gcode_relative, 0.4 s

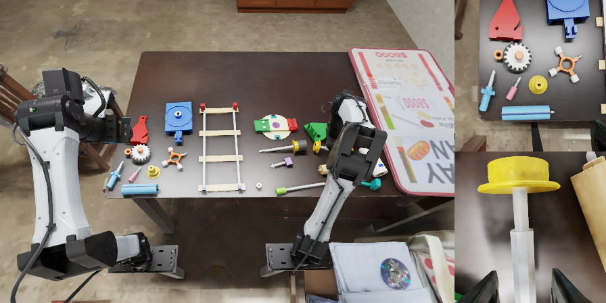R 395 -446 48, -6 -25 -97, -97 23 0, 39. L 280 298 306, 46 0 -89, 1 -100 1, 98. Camera -98 -2 843, 51 -2 -86, -2 -100 2

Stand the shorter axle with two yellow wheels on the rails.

T1 G91 G1 X-0.3 Y-1.2 Z-4.6 A0.0 B0.0 C0.0 S38.4
